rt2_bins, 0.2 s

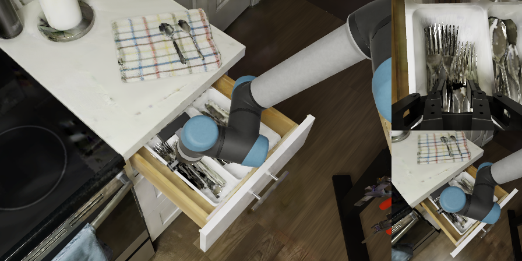R 745 -66 -131, 14 -28 -95, -75 -66 8, 29. Camera 715 465 877, 0 -52 -85, -100 1 -1

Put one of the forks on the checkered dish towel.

0 128 128 128 128 128 128 254
